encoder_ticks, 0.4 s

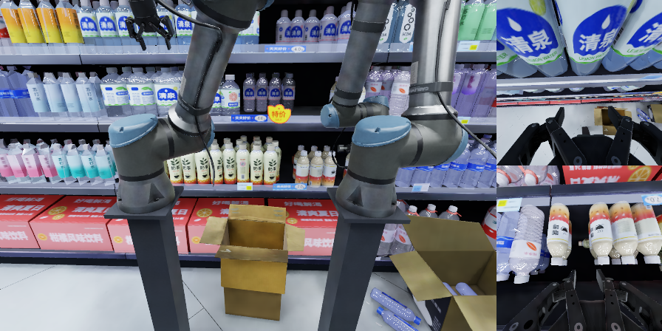R joints -79 -104 -151 -128 -79 4, 430 -407 204, 91 0 -41, 0 100 0, 46. L joints -46 -54 -111 -86 72 41, 371 358 604, 45 -2 -89, -2 -100 2, 88. Camera -575 -2 561, 92 3 -40, 3 -100 0
1149,867,326,588,1146,2093,46,1520,1433,787,1064,2871,2515,88

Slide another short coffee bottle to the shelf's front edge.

921,823,393,570,938,2003,47,1520,1433,787,1064,2871,2515,88
